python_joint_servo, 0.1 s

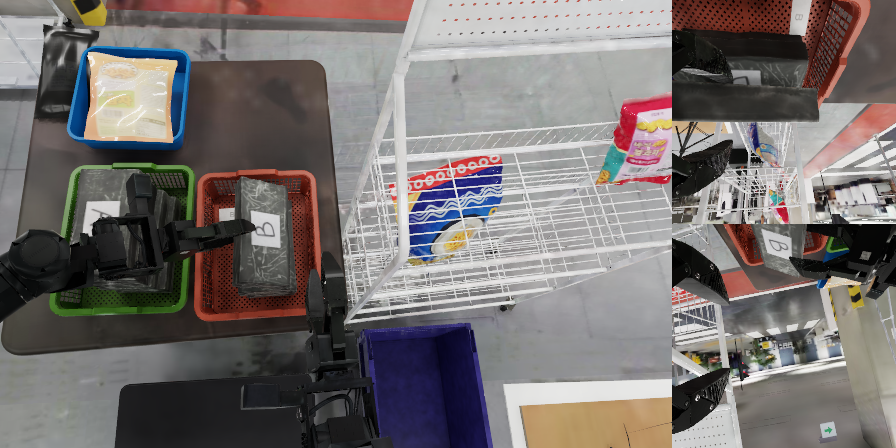R joints 54 -43 10 -140 52 32 -24, 336 -259 214, 99 6 -8, 9 -18 98, 80. L joints -35 19 -60 -70 112 30 12, 444 -125 20, 24 -79 -56, 1 -58 81, 73. Camera 171 -218 867, 32 -10 -94, -5 -99 9
right.servo_j([0.945, -0.757, 0.174, -2.446, 0.907, 0.553, -0.420])
right.gripper.move(0.080)
left.servo_j([-0.619, 0.337, -1.052, -1.226, 1.953, 0.532, 0.218])
left.gripper.move(0.073)

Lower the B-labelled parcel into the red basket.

right.gripper.move(0.079)
left.servo_j([-0.605, 0.387, -1.046, -1.260, 1.960, 0.546, 0.212])
left.gripper.move(0.074)
